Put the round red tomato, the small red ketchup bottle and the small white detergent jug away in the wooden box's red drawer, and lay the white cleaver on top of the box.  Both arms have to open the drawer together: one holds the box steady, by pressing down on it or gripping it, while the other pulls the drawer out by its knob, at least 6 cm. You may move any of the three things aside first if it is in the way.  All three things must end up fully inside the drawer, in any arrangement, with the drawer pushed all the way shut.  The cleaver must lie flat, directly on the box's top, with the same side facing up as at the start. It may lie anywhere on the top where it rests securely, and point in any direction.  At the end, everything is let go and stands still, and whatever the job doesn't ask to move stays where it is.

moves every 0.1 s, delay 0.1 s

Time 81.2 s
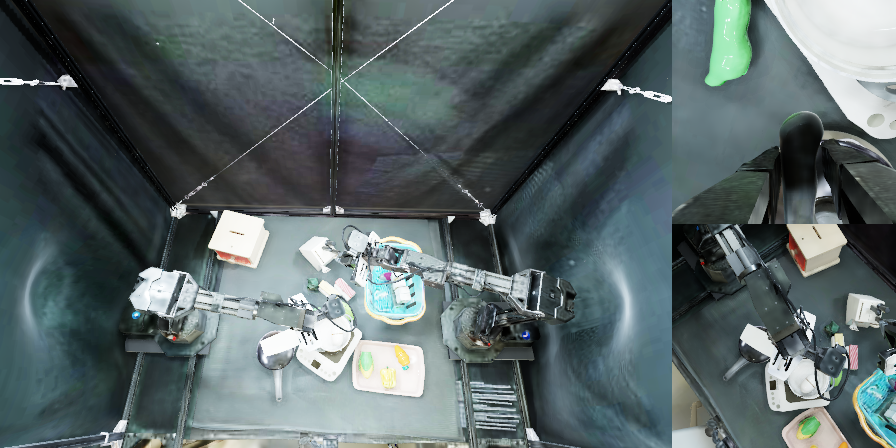C564 R507739342425561525469501405000 L485769300507599513540509409016

L480483535500498496490
L478484536500499496490
L479485534501499496490
L479486534501498496490
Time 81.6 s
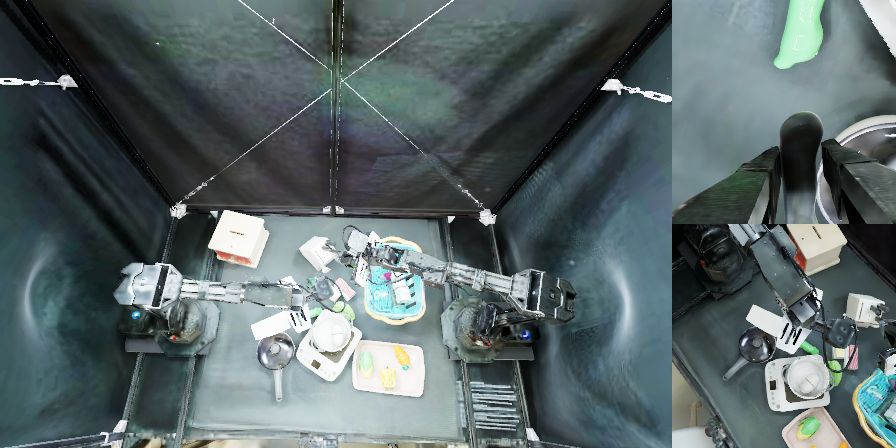C564 R507739342425561525469501405000 L478767311507599513542509410016

L478488534501498497490
L481489529501499497490
L481490531501499497490
L479490533501499497490
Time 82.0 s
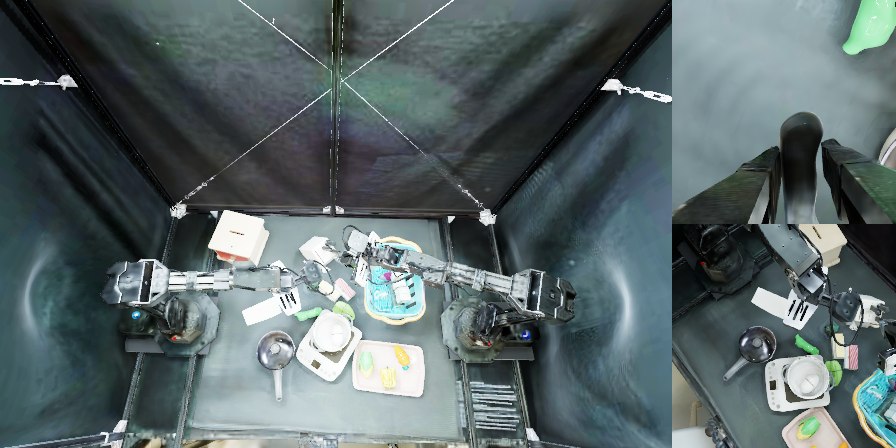C564 R507739342425561525469501405000 L470766322507599513543509410016

L484491526501498497490
L484492527501498497490
L482492530501499497490
L479492536501498497490
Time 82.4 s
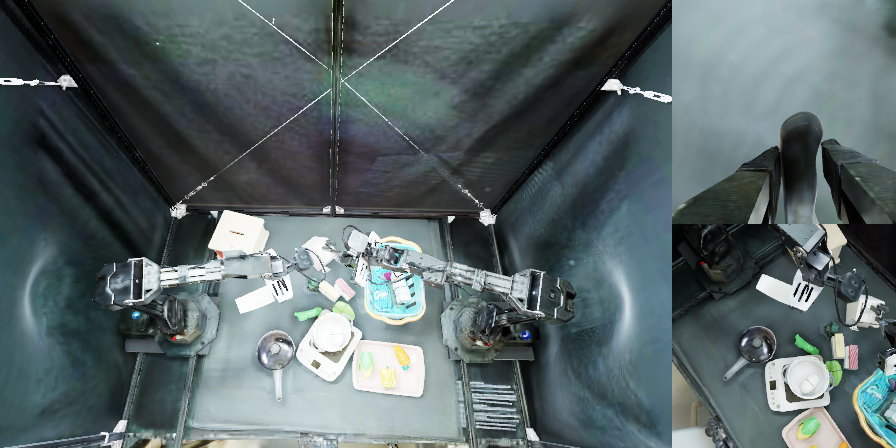C564 R507739342425561525469501405000 L465765330507599513544508411016

L478492538501497497490
L479492536501498497490
L480493536502498497490
L482492536502499497490
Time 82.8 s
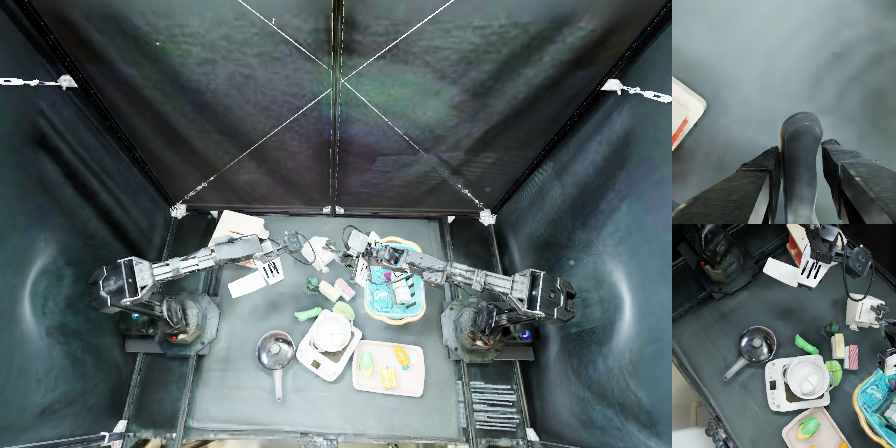C564 R507739342425561525469501405000 L457765342507599512546507412016

L482493535502499498490
L482494536502498498490
L483493537502498498490
L484494540502498498490
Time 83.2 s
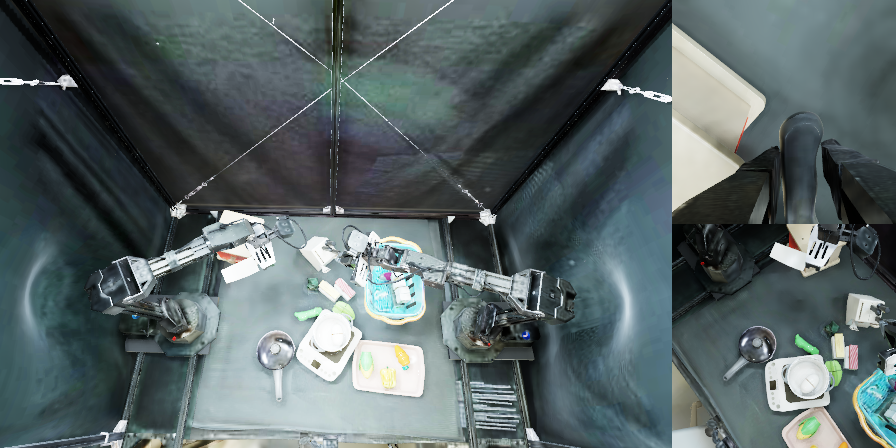C564 R507739342425561525469501405000 L451765354507599512547508412016

L486493542502498497490
L488494542502498497490
L488495542502498498490
L489495542503498498490
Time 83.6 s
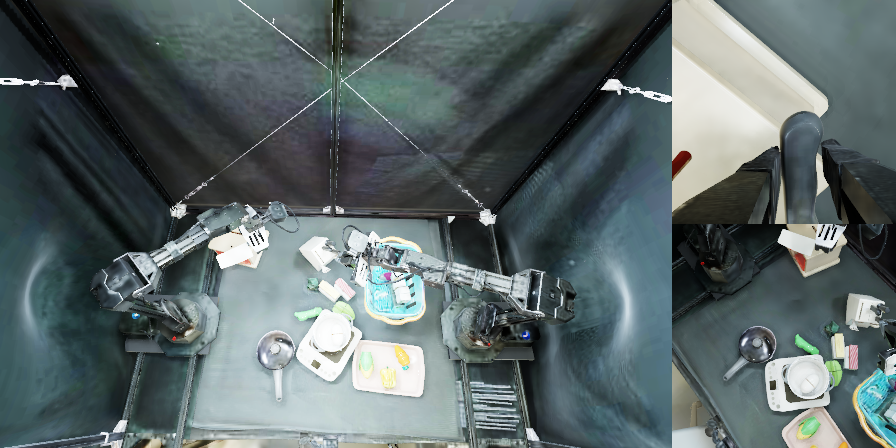C564 R507739342425561525469501405000 L445766366507599511549507413016

L488496543503499498490
L487496544503499497490
L487496546503498497490
L491494534503498498490
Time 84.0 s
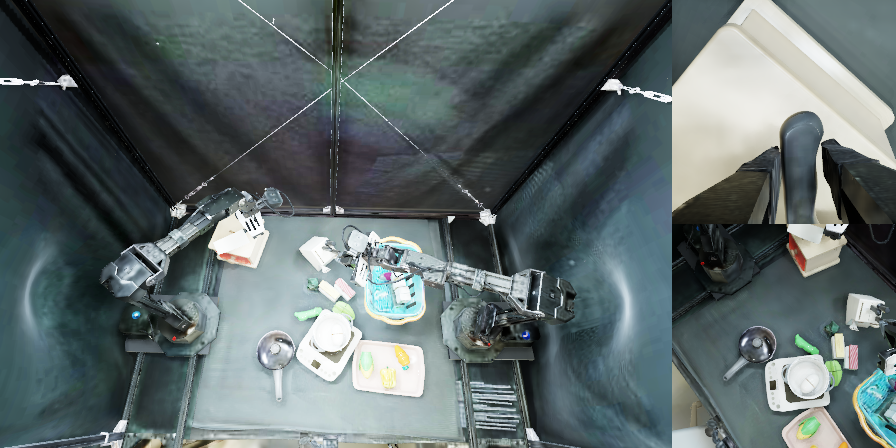C564 R507739342425561525469501405000 L440768379507599511550506413016

L493501528503498498490
L494509526503500498490
L496516520504500498490
L497518514504499498490
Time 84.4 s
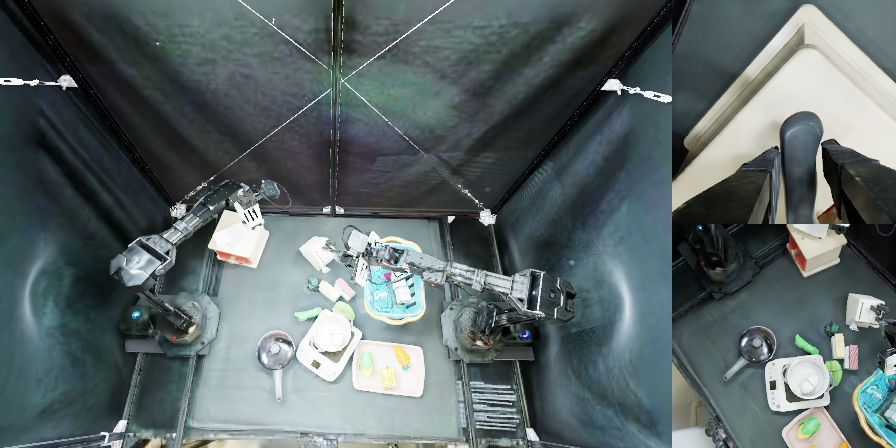C564 R507739342425561525469501405000 L437772388507599511551506414015

L499518506
L499516504
L499508503
L498506503
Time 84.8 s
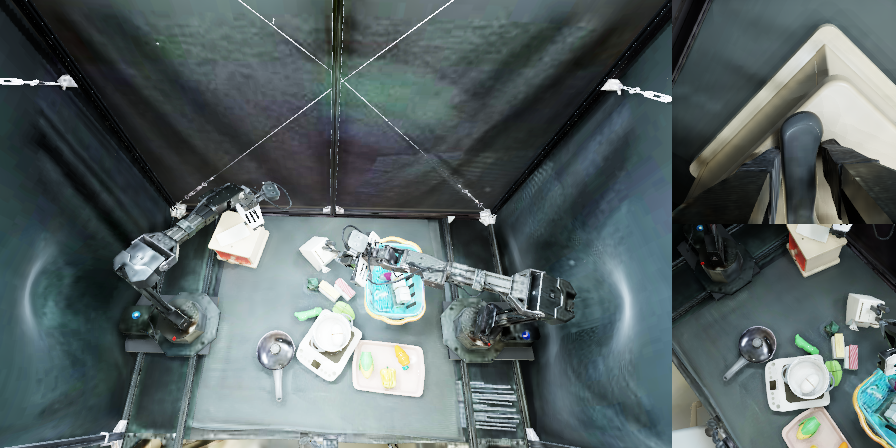C564 R507739342425561525469501405000 L438778390509599513552507415015

L497505502
L497505502
L497505501500500501521
L497505502500500501521
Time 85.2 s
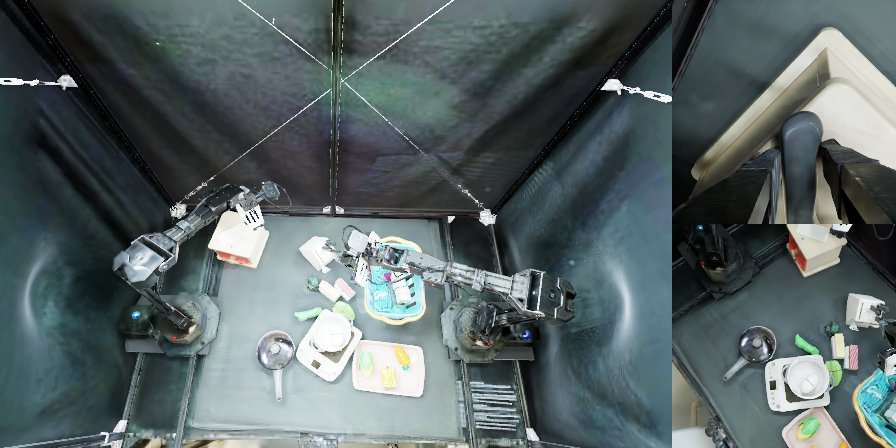C564 R507739342425561525469501405000 L438778390509599515552508415018

L498505501500500500517
L501506496
L501506495
L501506495
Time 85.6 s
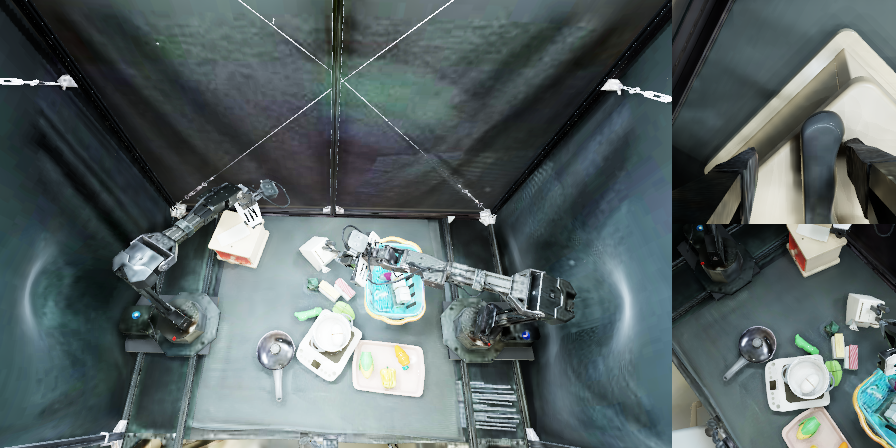C564 R507739342425561525469501405000 L436778392509598516553509416034

L502505495
L501489495
L501473495
L498454490499502501530
L496437490503501499529
L489431481504501498517
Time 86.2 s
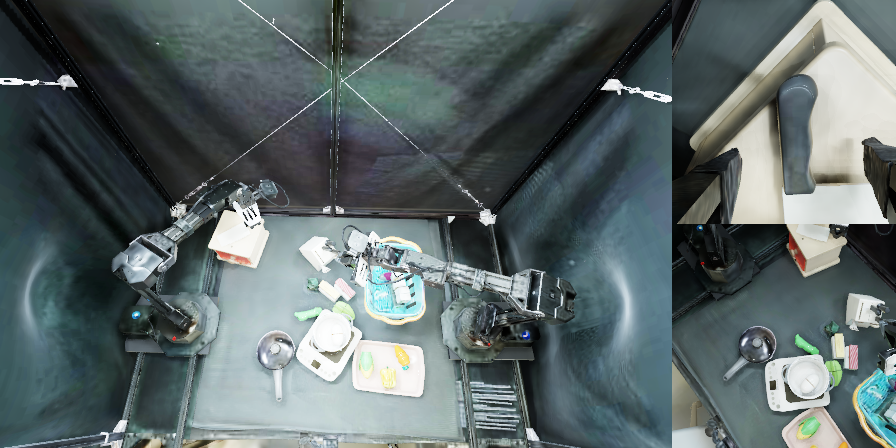C564 R507739342425561525469501405000 L435772388506599510552505415055

L485434474505501497500
L489454482505501498500
L496473493504501498500
L500485500503501498500
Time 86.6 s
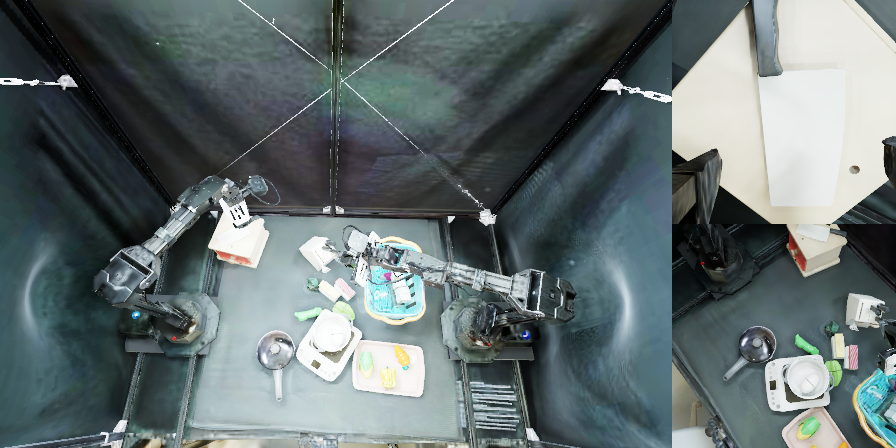C564 R507739342425561525469501405000 L431756380507599510552506415064

L500486503504500498500
L501486504504500498500
L501486503504500498500
L500487503504500498500
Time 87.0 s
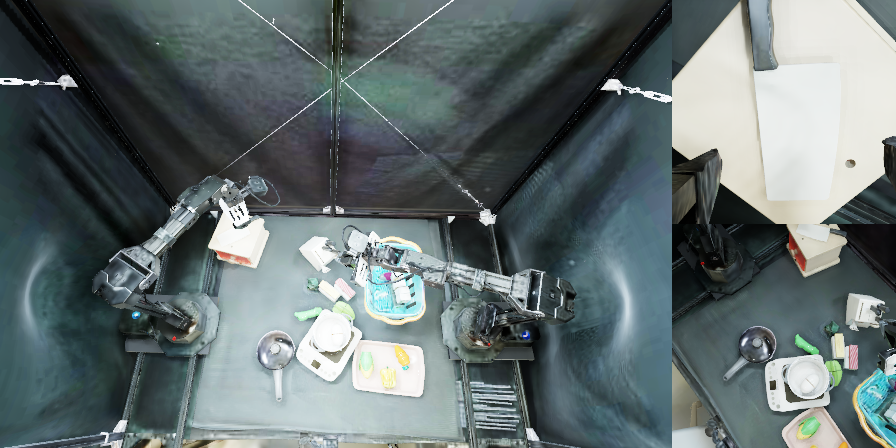C564 R507739342425561525469501405000 L431756380506599510552505415064

L501487504505500498500
L501487504504500498500
L501488504504500498500
L501487503504500498500
L501487503504500498500
L501487504505500498500
L501487504504500498500
L501488503504500498500
L501487503504500498500
L501487504504500498500
L501487504504500498500
L501488503504500498500
L501488504504500498500
L501488503504500498500
L501488504504500498500
L501488504504500498500
L501488503504500498500
L501488504504500498500
L501488504504500498500
L501488504504500498500
L501488504505500498500
L501488504504500498500
L501487503504500498500
L501488503504500498500
L501488503504500498500
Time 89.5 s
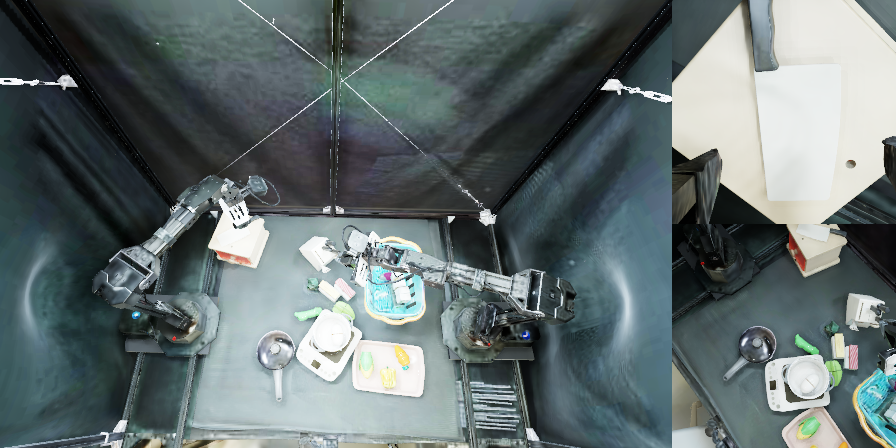C564 R507739342425561525469501405000 L431756380507599510552505415064

L501488503504500498500
L501488503504500498500
L501488503504500498500
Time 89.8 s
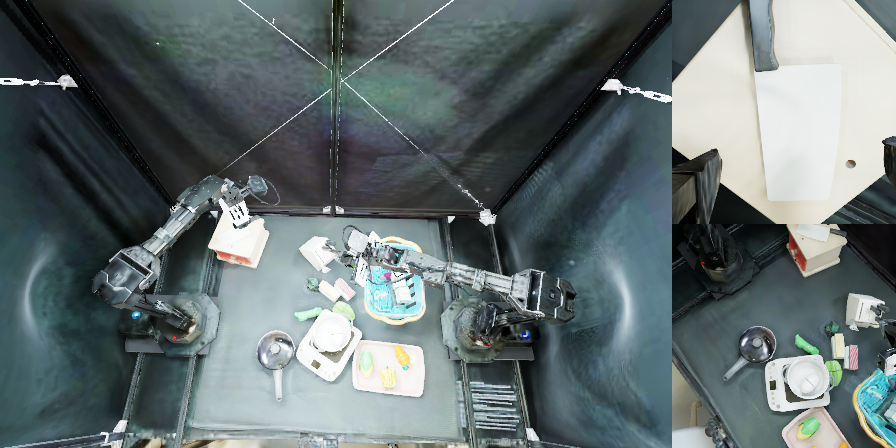C564 R507739342425561525469501405000 L431756380507599510552505415064

done
